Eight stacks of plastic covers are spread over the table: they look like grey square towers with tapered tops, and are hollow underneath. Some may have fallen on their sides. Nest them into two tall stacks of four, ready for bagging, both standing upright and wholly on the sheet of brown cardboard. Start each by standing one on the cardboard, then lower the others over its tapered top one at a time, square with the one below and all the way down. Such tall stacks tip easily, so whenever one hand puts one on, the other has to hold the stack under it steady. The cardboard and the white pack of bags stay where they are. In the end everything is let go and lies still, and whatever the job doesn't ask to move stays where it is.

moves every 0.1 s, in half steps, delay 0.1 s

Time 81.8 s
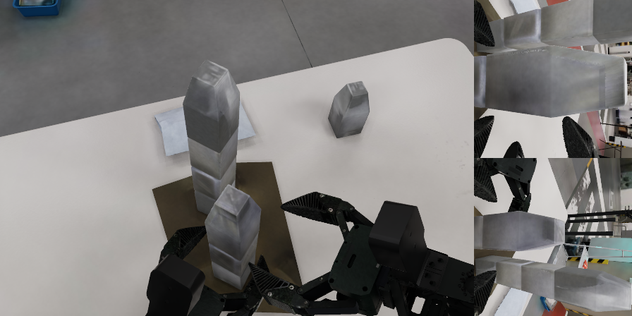C560 R503638302422542546551500586085e626614230 L498656308544542579587500451085e414613193

R549516548502520500500 L500474500509500495500
R544518553502520500500 L502446502518500491500
R540512557504520503500 L500438500520500489500
R540514557502520502500 L498438500520498489500
R540514557502520502500 L498440500520500489500
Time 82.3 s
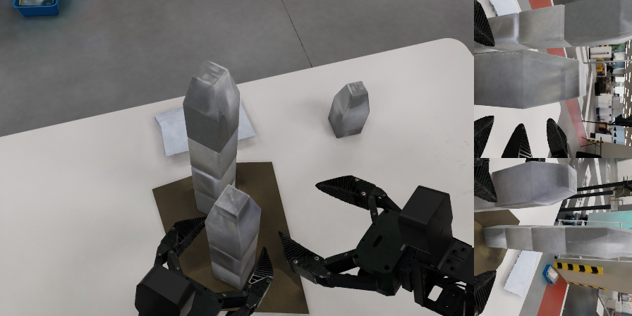C560 R515641314430540559564499577085e628613225 L499646308547529583587500451085e413613190

R541512559504520503500 L498440502520500489500
R540514557504518503500 L496466501511500494500
R542514557504520503500 L498492500
R542512557502520502500
R540512557502520502500
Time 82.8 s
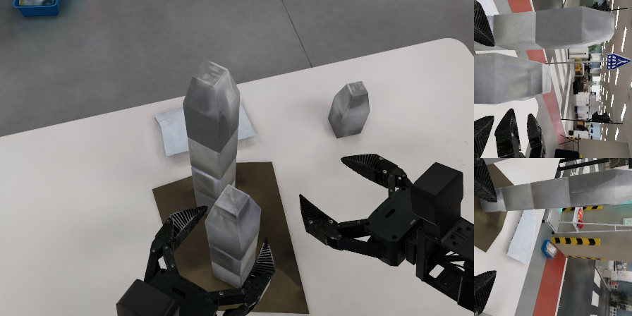C560 R525645328440537571576498565085e626616224 L499636308549518586587500451085e412612187

R540508559504520503500e475522494
R538510558506520503500e472522496
R538510558505520505500
R540512557503518505500
R540512557504518503500
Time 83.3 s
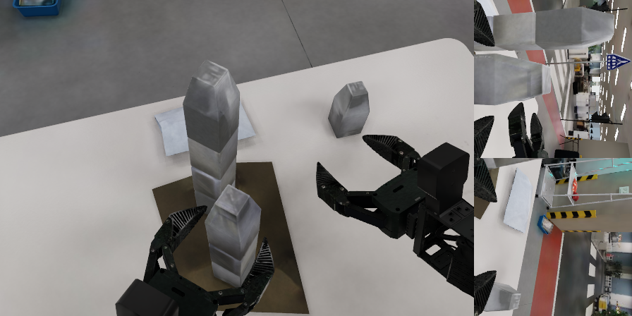C560 R535648342453533582586498551085e620620223 L499636309548517586587500451085e412612187

R541508559504520503500
R538508558503520505500
R540508559505520505500
R536510554506518503500
R531508545504516503500
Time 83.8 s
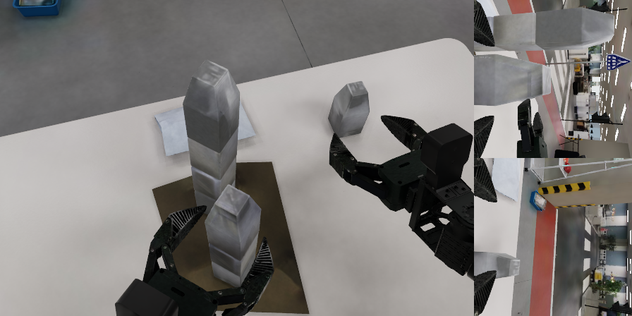C560 R545652357466529589593499536085e614624226 L499636309548517586587500451085e412612187

R523504536502512502500
R513500520502506502500
R513498518502506502500
R513502520502506500500
R513500520502506500500
